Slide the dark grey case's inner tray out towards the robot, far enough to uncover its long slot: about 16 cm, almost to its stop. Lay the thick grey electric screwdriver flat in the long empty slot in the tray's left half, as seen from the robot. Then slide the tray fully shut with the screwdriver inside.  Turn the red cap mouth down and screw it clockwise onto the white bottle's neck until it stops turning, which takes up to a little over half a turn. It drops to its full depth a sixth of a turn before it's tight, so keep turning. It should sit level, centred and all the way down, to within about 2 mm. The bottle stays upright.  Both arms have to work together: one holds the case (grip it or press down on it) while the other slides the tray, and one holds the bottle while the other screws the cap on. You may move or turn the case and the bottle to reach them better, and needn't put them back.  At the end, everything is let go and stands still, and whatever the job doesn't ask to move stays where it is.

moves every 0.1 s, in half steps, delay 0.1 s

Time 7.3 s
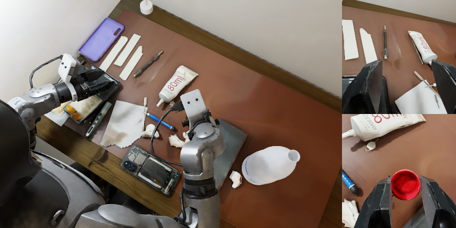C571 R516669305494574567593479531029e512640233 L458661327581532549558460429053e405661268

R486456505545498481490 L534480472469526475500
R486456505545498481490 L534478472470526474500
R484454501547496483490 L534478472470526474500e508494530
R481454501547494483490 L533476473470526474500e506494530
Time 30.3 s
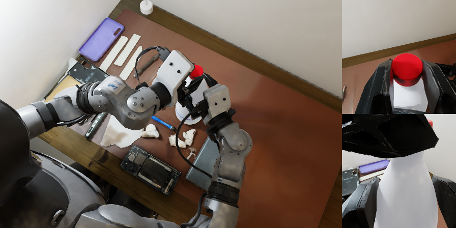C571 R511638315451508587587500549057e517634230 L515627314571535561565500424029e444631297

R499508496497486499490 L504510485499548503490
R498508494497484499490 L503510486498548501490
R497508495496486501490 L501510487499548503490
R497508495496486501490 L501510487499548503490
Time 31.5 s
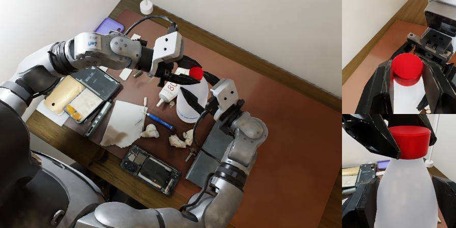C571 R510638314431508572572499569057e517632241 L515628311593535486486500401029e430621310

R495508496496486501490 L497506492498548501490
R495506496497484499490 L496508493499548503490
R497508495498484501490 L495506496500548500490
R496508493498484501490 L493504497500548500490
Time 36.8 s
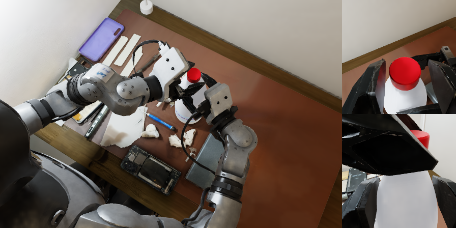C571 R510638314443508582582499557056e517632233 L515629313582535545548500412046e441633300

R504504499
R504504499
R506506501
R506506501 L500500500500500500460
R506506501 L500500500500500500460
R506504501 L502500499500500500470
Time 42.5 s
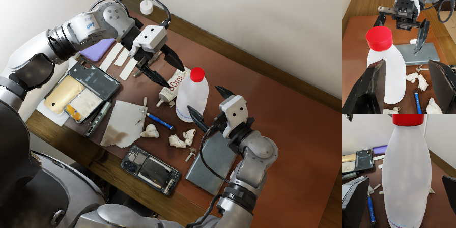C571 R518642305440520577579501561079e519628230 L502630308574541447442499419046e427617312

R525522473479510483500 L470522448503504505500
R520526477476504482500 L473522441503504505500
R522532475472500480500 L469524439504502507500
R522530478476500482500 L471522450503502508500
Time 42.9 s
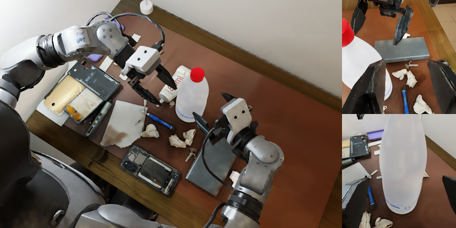C571 R521645301446536576582500558079e520624227 L497635299571546447440500420046e421620313

R520532477473498482500 L479524447504504507500
R524536474471498479500 L486534444504502507500
R522532475473500482500 L488532453503502505500
R524534474473500482500 L500538454502502506500
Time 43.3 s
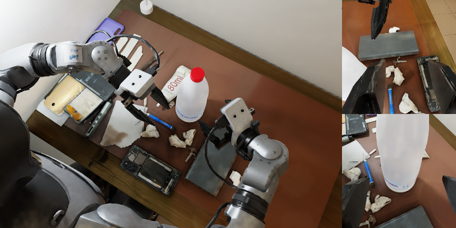C571 R524649298450553569580499560079e521620227 L494640290568551447438500421046e418622313

R524534472471500479500 L512546451502502506500
R522528475475500481500 L514540459502500506500
R522532475473498482500 L516544467505498504500e526534485
R525536476471496479500 L524550464505500504500e533538480
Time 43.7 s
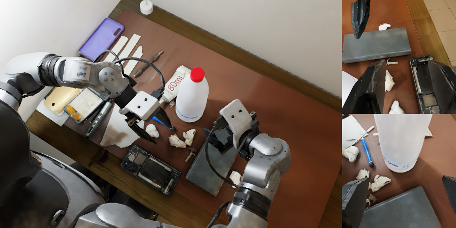C571 R527654294455567559579499561079e522617228 L495647281565554446437498423046e421626311

R525532480475498481500 L523542470
R527536479474496479500 L525544476506498506500
R528536481473492477500 L526552468506496506500
R525532483477494480500 L523544470503498505500
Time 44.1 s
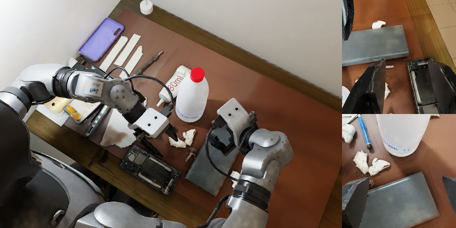C571 R530658292461579547576498565079e522616231 L499655274562557446435499424046e427631308

R527536482477492480500 L523548473503498505500
R529538485476490475500 L528552467505498504500
R527530489481490479500 L524542467
R527532489480488477500 L524546472505498504500
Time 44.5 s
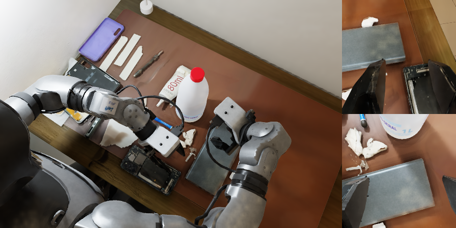C571 R533663291469588535571497571079e522617235 L504663267560560447435498424046e433634304

R526534492477486477500 L526550468505498504500
R524528493481488479500 L524542467
R525526490482490481500 L521540474502498503500
R523524492483490482500 L519534475502500503500
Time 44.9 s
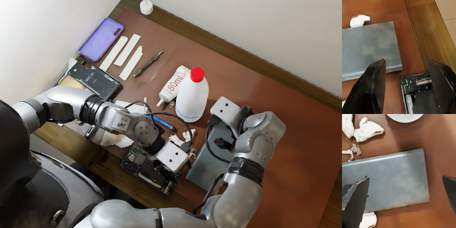C571 R536668291477595523564497577079e522618241 L508670261558563449435499424046e438637299

R521522495484490484500 L518532473
R520518491488492486500 L514528481501500502500
R518516490489494488500 L510522483
R513510494493496493500 L505514487
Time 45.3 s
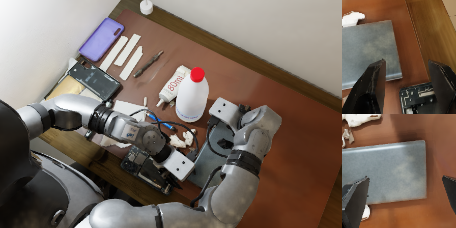C571 R538671291483597515559498581079e521618244 L511676258557565450434499425046e442638295

R512510497492496491500e498490516 L502506492
R515512497491494490500e497490517 L500502493
R516518494489494488500 L501500490
R517520493488494486500 L501498490
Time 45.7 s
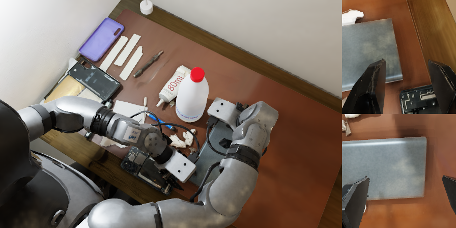C571 R539673291487599510555499584079e520618247 L511677258557565450435499424046e442638294

R518518495488492486500 L501498490
R517512496491494490500 L500498493
R514508493494498492500 L499498496
R512502492497502495500 L501496497
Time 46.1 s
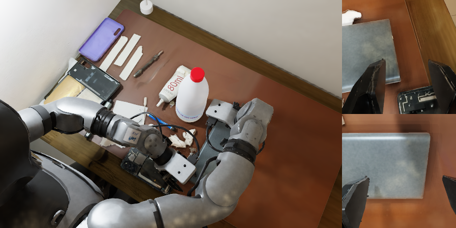C571 R540675291492600505551500586079e519618250 L511677257557565449434499425046e442639293

R508502494
R508502494
R508502494
R507502496
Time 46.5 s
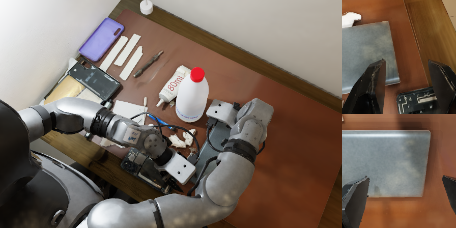C571 R541675291493600504551500586079e519618250 L511677256557564449434499425046e442639293

hold
hold
hold
hold
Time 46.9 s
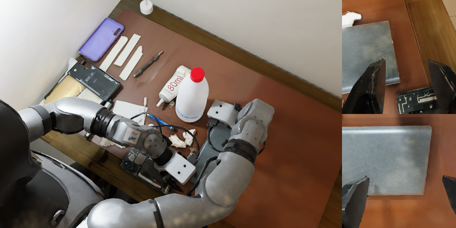C571 R541676290493600503552500586079e519619251 L511677256557565449434499425046e442639293

R497510499492500498500
R496522498486500497500
R498528494482500498500
R502528489479500497500
R499518481483500500500
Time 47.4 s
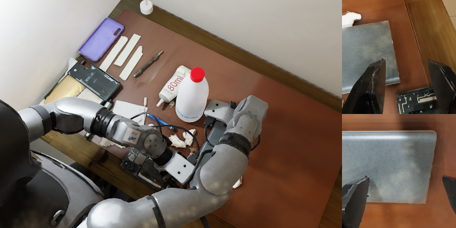C571 R540679291494600496551506586079e517620254 L511677256557565449434499425046e442639293

R497508471488502501500
R489500462491502501500
R472502459489500502500
R462502458489498505500
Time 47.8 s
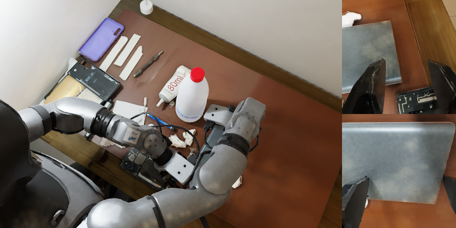C571 R540681286495599490552511585080e518621253 L511677256557565449434499425046e442639293

R459500458489498505500
R461500456489498505500
R461500454489500505500e511478471
R472502469492500506500e506482484
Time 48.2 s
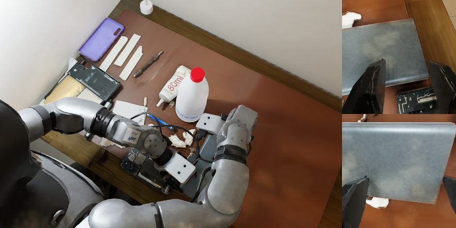C571 R535680279495599484551516585080e521619246 L511677256557565449434499425046e442639293

R482506481493500504500
R491506494 L502516499
R495502496 L502532499
R494506492482500510500 L501540502
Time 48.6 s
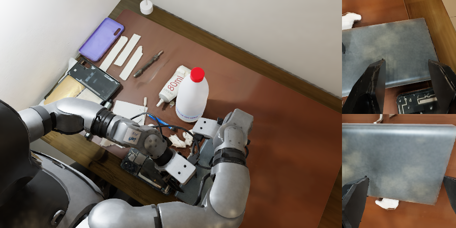C571 R533680277494598482551519584080e521617245 L512678256557564449434499425046e442639293

R495510489470498516500 L498538504
R503506486459500518500 L498524501
R509498482459500518500 L494520502
R514494481471502510500 L491520504504498507500
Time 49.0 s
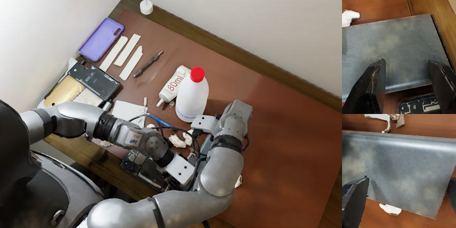C571 R530682277485592465546538580080e518620253 L513680256559562448434500425046e442641291

R517494482487504502500 L491518504504498507500
R518496488508504490500 L489518502503500508500
R516492502525502483500 L488518503503500508500
R506480508535502481500 L491518504503500508500
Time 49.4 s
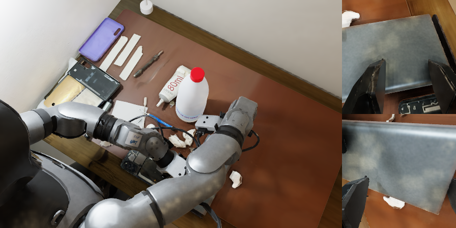C571 R533681275484591462547541578080e515618258 L513680255559562449434500425046e443641291

R495470513538498484500 L492516506503500505500
R497468499542500494500 L493514504
R497472488543500503500 L493512504
R499482474542500513500 L493512507503498505500
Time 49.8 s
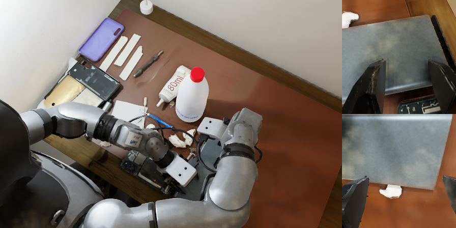C571 R535675274492598484552517584080e522607244 L513680255559562448434500425046e443641291

R498492465542496520500 L493512507503498505500
R499494460545496520500 L492512506
R499490462547496519500 L493512507
R491488462548496511500 L493512507
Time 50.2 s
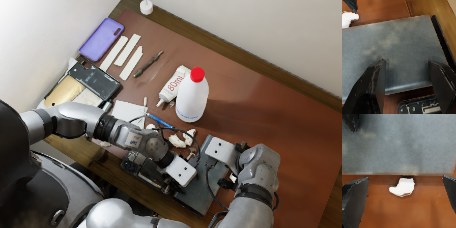C571 R536674265483598507551503586080e522603229 L513680255559562449434501425046e443641291

R483488461549496505500 L493514507
R465492459547498498500 L493512507
R451494463545498491500 L493512507
R443498466537498487500 L493512507
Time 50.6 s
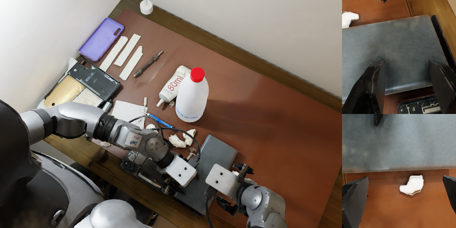C571 R533672257482592534550478584080e518598219 L513680255559562449434501425046e443641291

R444500470530498487500 L493512507
R450502473524498489500 L493514507
R470504477512500492500 L493512507
R477506477507502493500 L493512507
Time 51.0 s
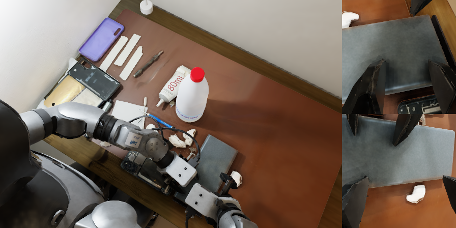C571 R525671254489585552546458578080e514592214 L513680255559562449434501425046e443641291

R482506476507502493500 L493512507
R479506473506502494500 L493512507
R482506473506502494500 L493512507
R483506475504504495500 L493512507
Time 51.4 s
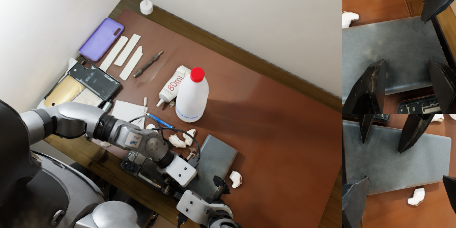C571 R522670253493581558544450575080e513591213 L513680255559562449434501425046e443641291

R483506475502504496500 L493512507
R483506475502504496500 L493512507
R486506476502502496500 L493512507
R492508477 L493512507
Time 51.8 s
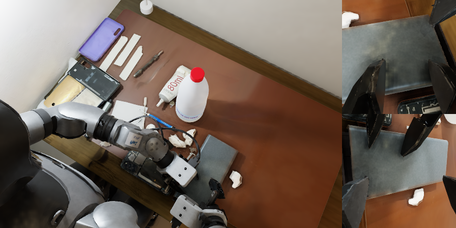C571 R519670251496578562542445572080e512590213 L513680255559562449434501425046e443641291

R495506479 L493512507
R497506481494504502500 L493512507
R496508483494504502500 L493512507
R498508482494504502500 L493512507
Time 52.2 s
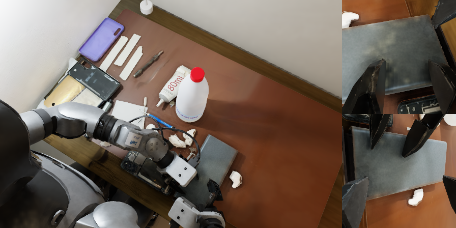C571 R519670251497577563541443571080e512590213 L513680255559562449434501425046e443641291

R498508482494504502500 L493512507
R498504487 L493512507
R497502492 L493512507
R499502496 L493512507
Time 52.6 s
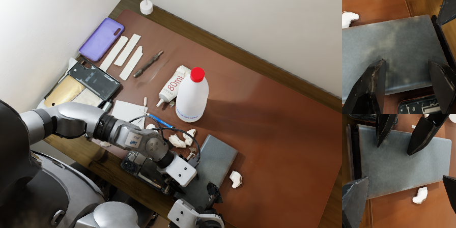C571 R519671249497579562542445572080e512590213 L513680255559562449434501425046e443641291

L493512507
L493512507
L493512507
L493512507
R498510504500502500500 L493512507
R494518506501504502500 L493512507
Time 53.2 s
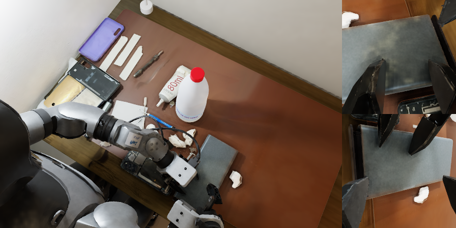C571 R518671249497579561543445572080e512590213 L513680255559562449434501425046e443641291

R495522503 L493512507
R498518501 L493512507
R501516497 L493512507
R501514494 L493512507
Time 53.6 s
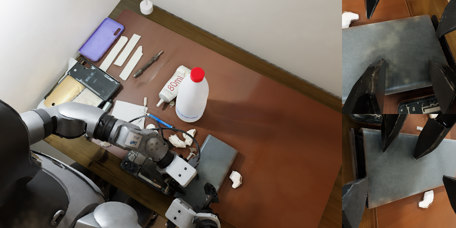C571 R517674250497578562544445571080e514593214 L513680255559562449434501425046e443641291

R496514491 L493512507
R494514487 L493512507
R489516481491498501500 L493512507
R486518476484498506500 L493512507
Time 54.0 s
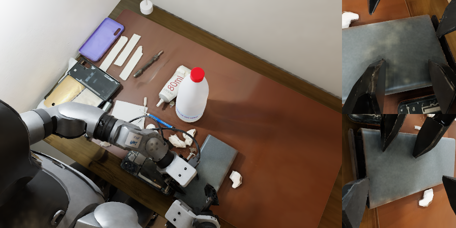C571 R517674249498577564546443569079e514593214 L513680255559562449434501425046e443641291

R477518462476498511500 L493512507
R468514452472498516500 L493512507
R460510440478500515500 L493512507
R454506432487500509500 L493512507
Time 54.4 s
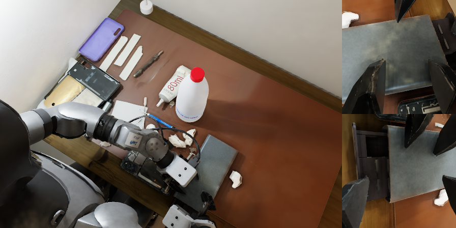C571 R514677243494584554547454575079e514593214 L513680255559562449434501425046e443641291

R450504425492498506500 L493512507
R447502425493498504500 L493512507
R450502430496498505500 L493512507
R456504438494498506500 L493514507
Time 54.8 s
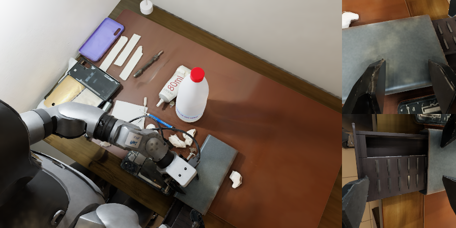C571 R507678231492586550549459577079e513592213 L513680255559562449434501425046e443641291

R463502448495498503500 L493512507
R477502462 L493512507
R479502466 L493512507
R479500468495500503500 L493512507
